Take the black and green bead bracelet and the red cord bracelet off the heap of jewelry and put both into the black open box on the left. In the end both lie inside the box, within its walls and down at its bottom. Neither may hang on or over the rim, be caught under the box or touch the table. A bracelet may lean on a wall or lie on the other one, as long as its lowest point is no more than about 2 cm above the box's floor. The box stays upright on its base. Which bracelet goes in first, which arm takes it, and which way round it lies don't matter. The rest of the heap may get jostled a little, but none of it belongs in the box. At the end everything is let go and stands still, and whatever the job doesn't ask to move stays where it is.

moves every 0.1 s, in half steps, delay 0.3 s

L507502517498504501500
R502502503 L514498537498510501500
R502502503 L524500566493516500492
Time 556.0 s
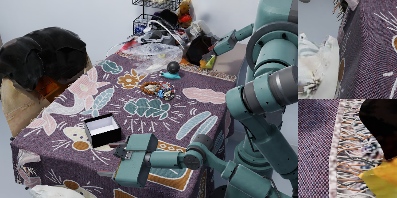C535 R568688618429563531542502591086e685668577 L465683435415536539527467590086e595676388

L534504591491522501492
R504502502 L540504606491526501490
R504502502 L542504612488528501492
L541502615490528502490
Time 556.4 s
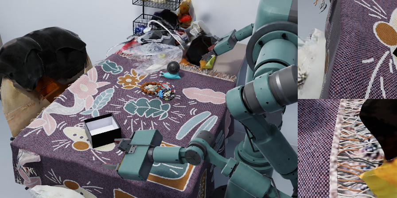C535 R567688618429563531542502591086e685668577 L470685445419538545536471589081e595676389

L542502612490528502492
L543502614490530502490
L541502615490528502492
L543502614490528502490
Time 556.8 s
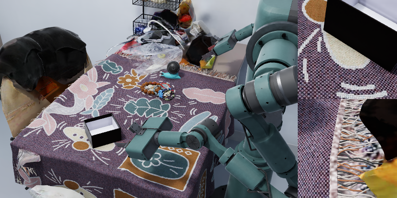C535 R567688618429563531542502591086e685668577 L480688472431543559557481580067e590679394

L542500612490528502492
L540500613490528502490
L541498615490530502492
L540498613490528502490
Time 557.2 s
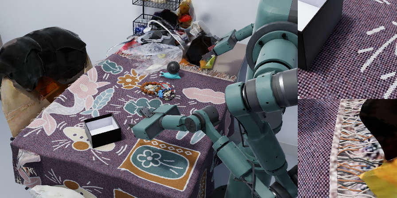C535 R567688618429563531542502591086e685668577 L489690493443548567571488569056e582682400

L540498613490528502492
L543500614490530502490
L541498615490528502492
L541496615490528502490e459476585
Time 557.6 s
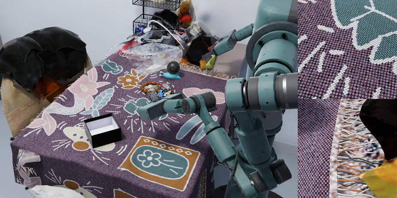C535 R567688618429563531542502591086e685668577 L499693520460555573586495551042e569682414

L541494615490530502492
L543494614490528502490
L543496614491528504491
L542500617490530502490
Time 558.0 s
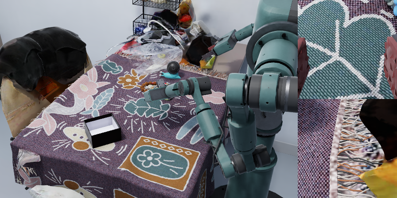C535 R567688618429563531542502591086e685668577 L507695541474561575594499534031e559679428

L541504615490530502492e471430598
L539516602497516502500e498438582
L534524591
L523518564
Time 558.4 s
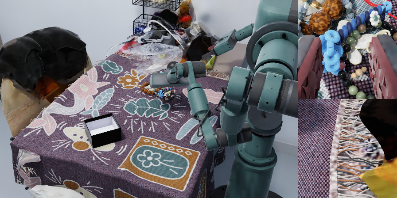C535 R567688618429563531542502591086e685668577 L517699565490569572599503512018e550669446

L517510542
L508500521
L501488509
L499490506
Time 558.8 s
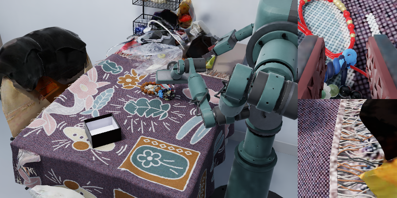C535 R567688618429563531542502591086e685668577 L523706580493569572600503507016e550660458

L502490506
L502488506
L501490504
L500494503
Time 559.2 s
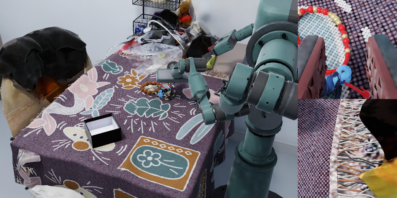C535 R567688618429563531542502591086e685668577 L524706582493569572600503507016e550658459

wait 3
L500510510503504500500
L498520521504506499500
L497524524507506500500
L498528526507506500500
L498524518
L496522508
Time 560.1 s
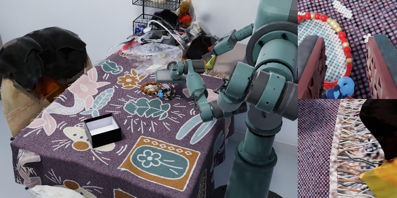C535 R567688618429563531542502591086e685668577 L523708585495567574600503505016e548656461

L498512504
hold
hold
hold
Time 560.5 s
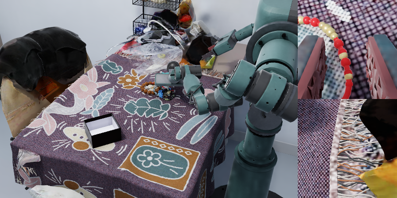C535 R567688618429563531542502591086e685668577 L523714588496565576600503502016e545652464

hold
L500504500
L500508500
L500508500
L500508500
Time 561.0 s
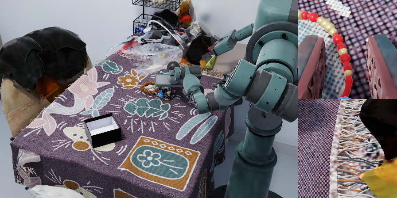C535 R567688618429563531542502591086e685668577 L523714588496565576600503502016e545651464

hold
L500504500
L500506500
L500500500
